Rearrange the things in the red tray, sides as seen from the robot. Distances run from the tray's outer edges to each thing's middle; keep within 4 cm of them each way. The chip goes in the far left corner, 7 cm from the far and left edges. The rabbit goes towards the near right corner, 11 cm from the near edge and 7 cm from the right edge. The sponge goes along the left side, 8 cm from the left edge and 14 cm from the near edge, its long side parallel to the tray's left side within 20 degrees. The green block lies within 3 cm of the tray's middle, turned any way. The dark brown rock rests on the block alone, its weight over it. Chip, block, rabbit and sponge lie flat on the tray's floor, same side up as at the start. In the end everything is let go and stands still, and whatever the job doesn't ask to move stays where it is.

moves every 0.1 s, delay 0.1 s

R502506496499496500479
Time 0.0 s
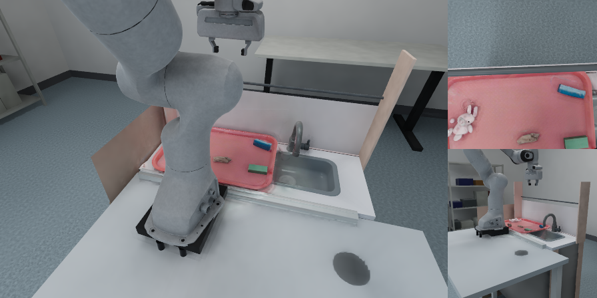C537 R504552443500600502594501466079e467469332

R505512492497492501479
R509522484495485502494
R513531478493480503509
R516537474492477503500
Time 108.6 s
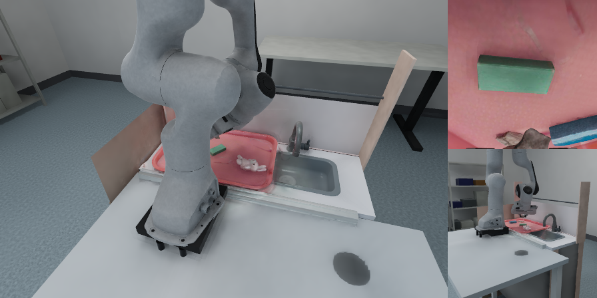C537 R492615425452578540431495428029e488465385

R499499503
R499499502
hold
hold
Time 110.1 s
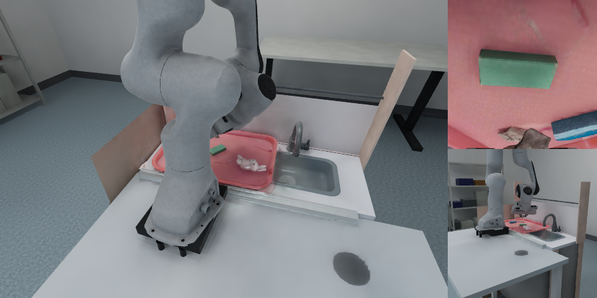C537 R492616426452577542430495429029e489466386

R506524495
R505524497
R504521498
R504517499
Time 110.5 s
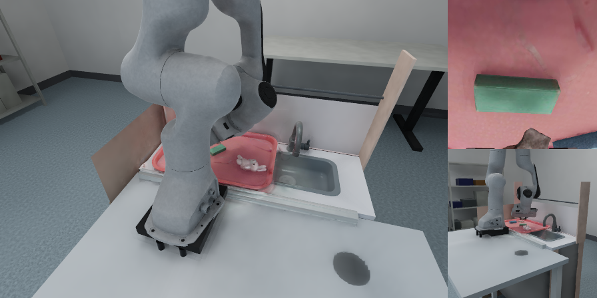C537 R493621424452578541430495429029e493469393

R504511500
R503508501
R501507502
R500507503
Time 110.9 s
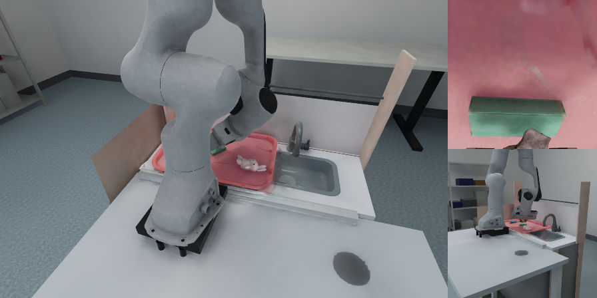C537 R493625424452578540431494428029e497472398

R500506502
R499506502
R499504502
R499503502
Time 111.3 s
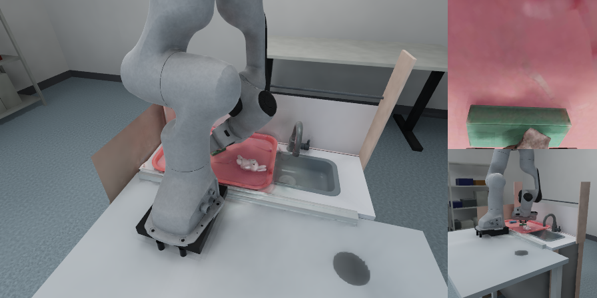C537 R493627424452578541430494428029e498474401

R500501502502500501540
R500500503502500501540
R500499502502500501527
R500499502502500501505
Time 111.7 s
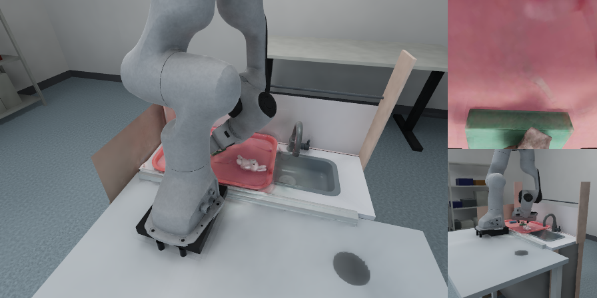C537 R493628424452578541430494428066e498474402

hold
hold
hold
hold
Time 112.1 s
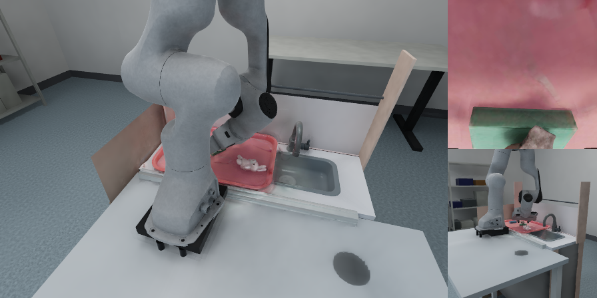C537 R494628424452577542430495429067e499474401

hold
hold
hold
hold
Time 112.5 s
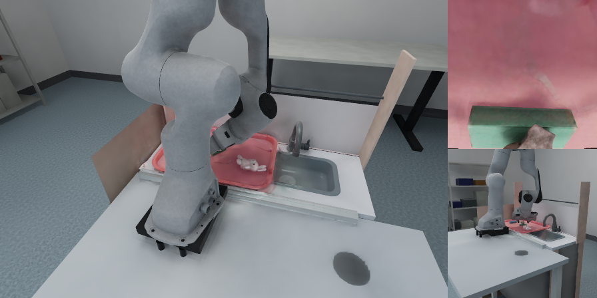C537 R493628425451576542430495428067e499474401

hold
R501497499
R502494498
R503486497500498500500
R505479496499498499500
R507469497499496497500
R508461497498494495500
R507450497498489492500
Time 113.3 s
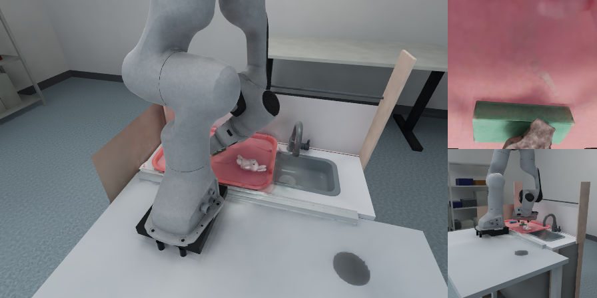C537 R494626424449577539434494425067e498473398

R506442495498485490500
R505439495497483489500
R504439494498482488500
R504444491498481488500
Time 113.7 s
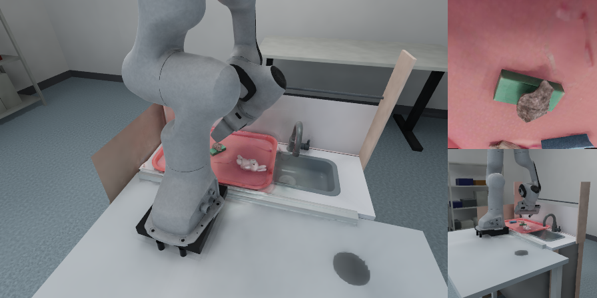C537 R498613425448581526449495414067e489466383

R505449489498481488500
R504451486498482489500
R503452485498482488500
R501451487499482487500
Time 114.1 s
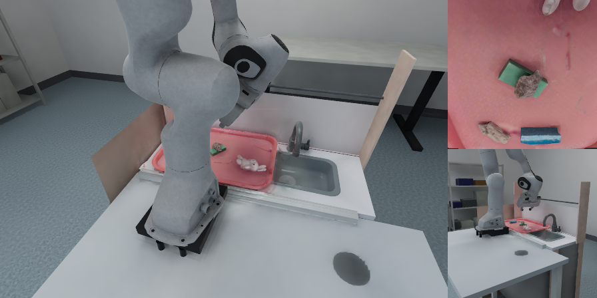C537 R501600424452587511471496404067e478462364

R499449490500482486500
R497448496500482485500
R497446501500482485500e445521446
R498446510499482484500e456519459
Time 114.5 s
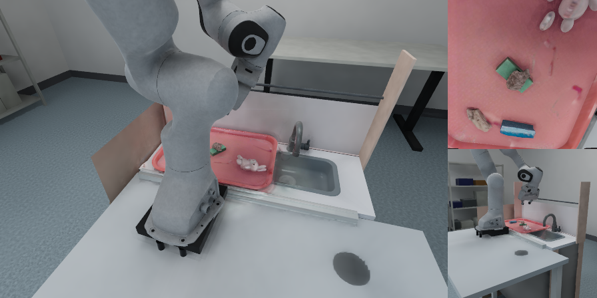C537 R501587423460591500492497400067e466464350

R500446517499482484500
R501462513499488488500
R501477507499494492500
R500490500499499495500
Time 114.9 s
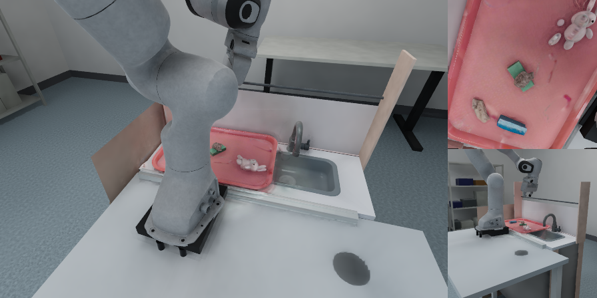C537 R501573428471596494511497401067e457467343

R500496496499501497500
R499496496500502497500
R499496496500502497500
R499496496500502497500
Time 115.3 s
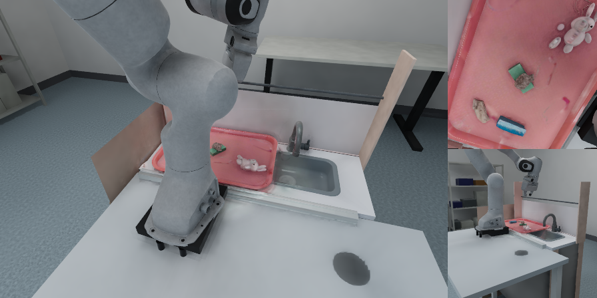C537 R501572428473596493512496401067e457467343

R498496497
R497497497
R497499498
R497501498
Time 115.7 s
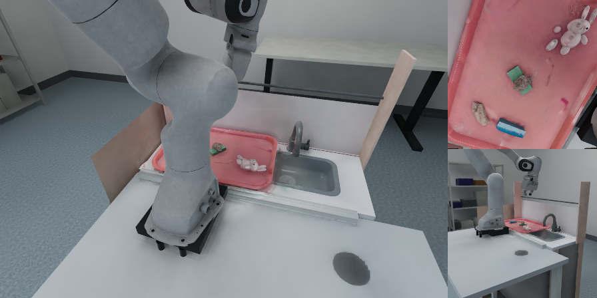C537 R502571428475596493511495401067e456468341

R498502498
hold
hold
R502501502
